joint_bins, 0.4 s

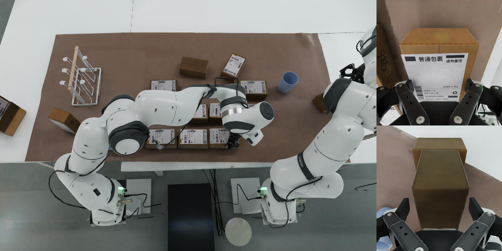R joints -17 20 -29 -98 17 97 14, 453 -746 111, -16 31 -94, -89 -46 0, 88. L joints -47 36 -37 -87 28 99 5, 225 -159 52, 3 31 -95, -100 3 -2, 79. Camera -140 10 1135, 37 1 -93, -1 -100 -1

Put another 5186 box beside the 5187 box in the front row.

129 127 127 127 128 128 128 255 128 129 129 126 129 131 127 113
